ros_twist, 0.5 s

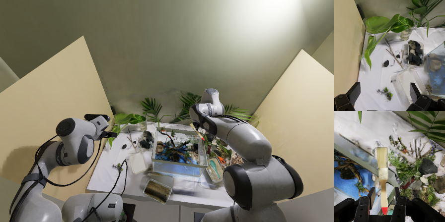R 552 -212 291, 2 -1 -100, 54 -84 2, 40. L 349 373 389, 47 0 -88, 4 -100 3, 88. Camera -73 -5 1109, 68 4 -73, 10 -99 3

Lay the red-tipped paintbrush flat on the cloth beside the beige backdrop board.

right_twist: {linear: {x: -0.001, y: 0.001, z: 0.000}, angular: {x: 0.00, y: 0.00, z: 0.00}}
right_gripper: {position: 0.040}
left_twist: {linear: {x: 0.000, y: 0.000, z: 0.000}, angular: {x: 0.00, y: 0.00, z: 0.00}}
left_gripper: {position: 0.088}
